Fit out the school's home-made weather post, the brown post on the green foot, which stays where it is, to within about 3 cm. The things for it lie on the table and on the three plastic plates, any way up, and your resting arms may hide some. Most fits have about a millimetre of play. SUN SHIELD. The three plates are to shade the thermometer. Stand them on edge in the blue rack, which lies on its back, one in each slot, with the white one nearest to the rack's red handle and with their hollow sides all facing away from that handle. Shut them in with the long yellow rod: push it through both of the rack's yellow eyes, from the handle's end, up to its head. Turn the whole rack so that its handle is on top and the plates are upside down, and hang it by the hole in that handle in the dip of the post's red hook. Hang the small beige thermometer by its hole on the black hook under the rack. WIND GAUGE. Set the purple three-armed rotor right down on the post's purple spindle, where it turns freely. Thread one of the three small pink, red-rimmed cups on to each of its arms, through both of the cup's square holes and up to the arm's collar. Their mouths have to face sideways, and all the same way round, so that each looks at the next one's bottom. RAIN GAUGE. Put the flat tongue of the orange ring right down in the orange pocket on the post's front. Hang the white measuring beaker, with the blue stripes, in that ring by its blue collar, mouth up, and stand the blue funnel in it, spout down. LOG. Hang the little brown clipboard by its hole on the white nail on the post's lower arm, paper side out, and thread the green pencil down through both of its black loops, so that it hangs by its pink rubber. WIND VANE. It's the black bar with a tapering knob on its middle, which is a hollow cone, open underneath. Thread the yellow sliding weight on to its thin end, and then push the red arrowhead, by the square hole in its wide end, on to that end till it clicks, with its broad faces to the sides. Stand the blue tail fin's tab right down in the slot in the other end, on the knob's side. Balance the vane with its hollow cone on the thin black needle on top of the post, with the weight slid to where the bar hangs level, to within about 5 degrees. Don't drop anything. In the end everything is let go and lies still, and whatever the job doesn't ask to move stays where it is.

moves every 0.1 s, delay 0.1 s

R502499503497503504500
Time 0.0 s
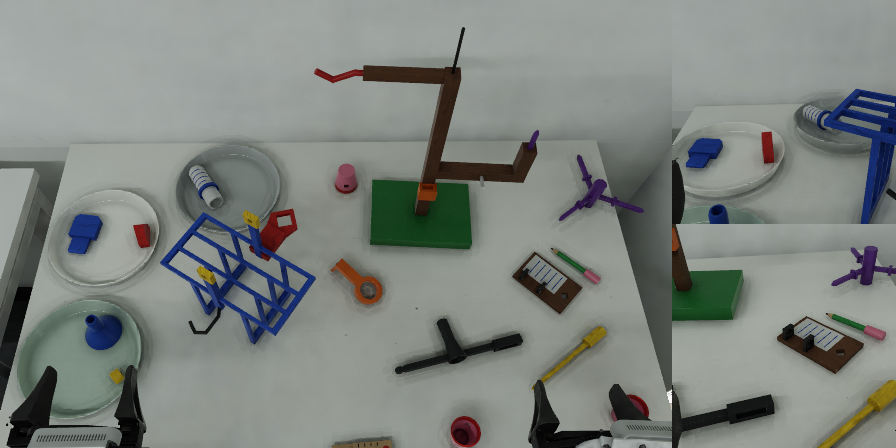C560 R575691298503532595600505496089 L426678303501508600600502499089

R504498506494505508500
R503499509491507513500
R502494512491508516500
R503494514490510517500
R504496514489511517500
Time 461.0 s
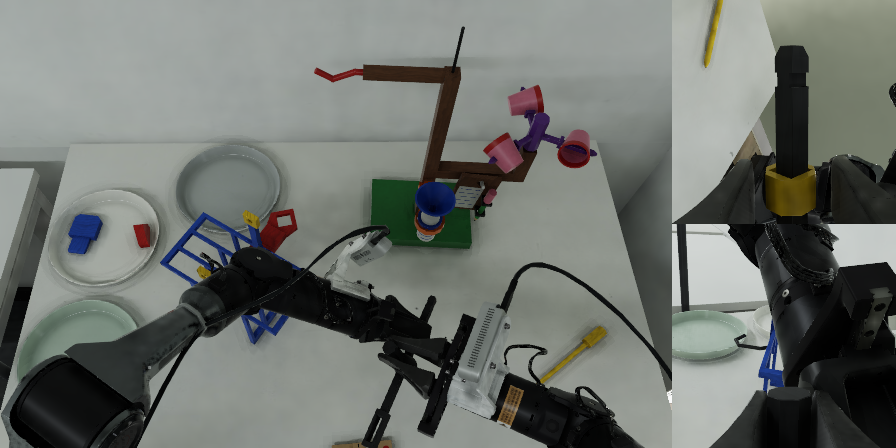C560 R513674306412513545544489589016 L528683313591537481531409473030

hold
L491497501
L484495501
L481494500
L483495497499502500500
L486496495
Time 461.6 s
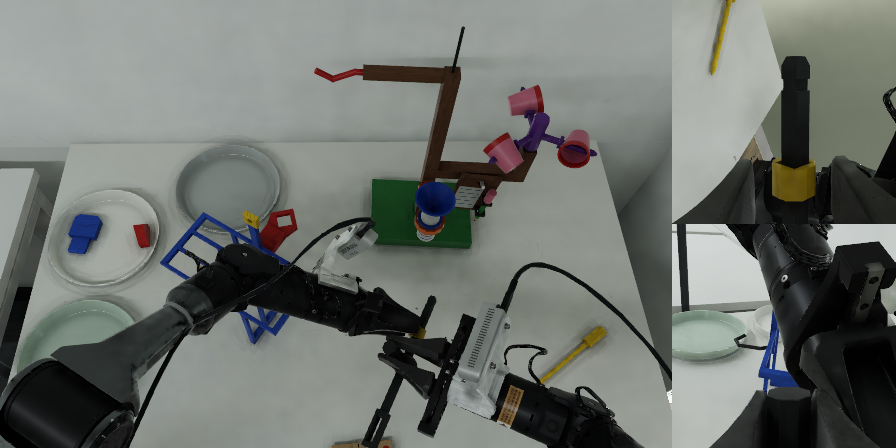C560 R513674306412513545544489589016 L524682315592536483531409474030

L488497495
L489497495
L490497496
L491498496499502501500
L491498496
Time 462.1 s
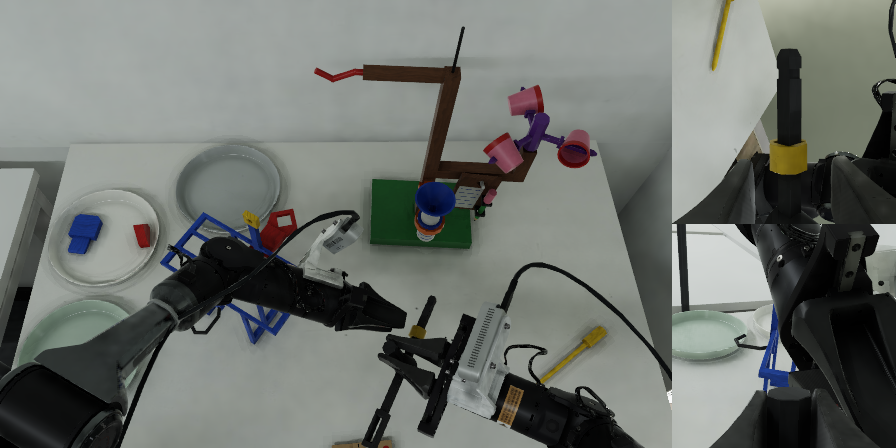C560 R513674306412513545544489589016 L520680316592536483531409473030

L493499496
L495499495
L498500495
L499501495
L499501495
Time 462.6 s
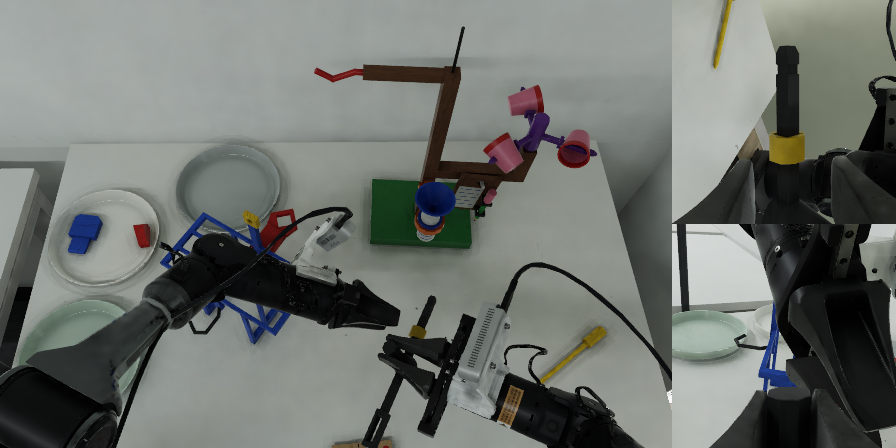C560 R513674306412513545544489589016 L518679316592536482531409473030

L499501495
L499501496
L499501497
L499501497
L500500498
hold
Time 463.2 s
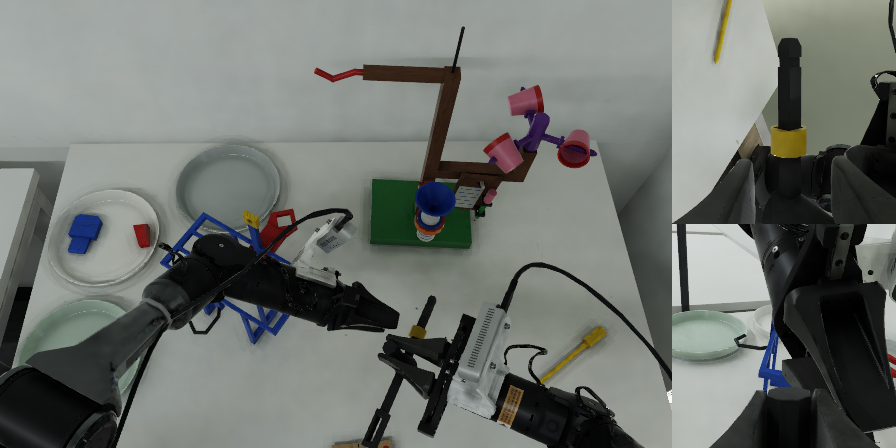C560 R513674306412513545544489589016 L517679316591537482531409474030

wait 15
R506496497500501502490 L495493505507500502500
R512493494501502505490 L489487511513500505500
R518495494500503506490 L479483517518499509500
R519498493500504506490 L471482521520498512500
R522500496499507505490 L466485523521497515500
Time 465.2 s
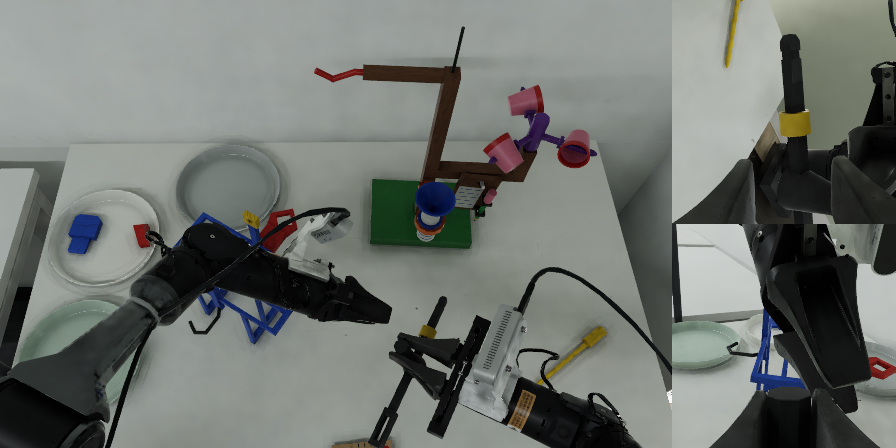C560 R517672306413508549548491587016 L514675317589543484535414462030

R523501499499509505490 L464487524520496516500
R527503509499512504490 L464489526520495516505
R529503518499514504490 L464490528520494516505
R530497523500514504490 L463492528519493516506
R531493525501514503490 L462493529518492517500
